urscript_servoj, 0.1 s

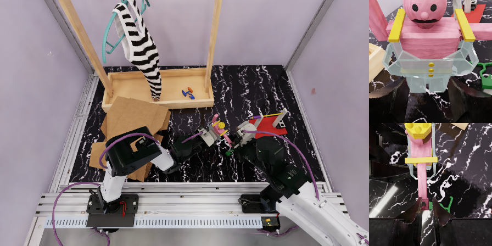R joints 35 28 20 -18 1 -4, 202 -169 141, 75 50 -43, 58 -81 5, 15. L joints -60 118 41 75 -7 15, 281 -107 92, 60 -80 -3, -77 -58 -27, 54. Camera -118 7 853, 51 2 -86, 0 -100 -2
servoj([0.6067, 0.4928, 0.3515, -0.3094, 0.0148, -0.0646]) # right
rq_move(211) # right
servoj([-1.0473, 2.0527, 0.7089, 1.3117, -0.1217, 0.2671]) # left
rq_move(97) # left

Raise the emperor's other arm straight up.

servoj([0.6113, 0.5687, 0.4664, -0.3884, 0.0203, -0.0619]) # right
rq_move(232) # right
servoj([-1.0497, 2.0623, 0.7072, 1.3079, -0.1271, 0.2733]) # left
rq_move(215) # left
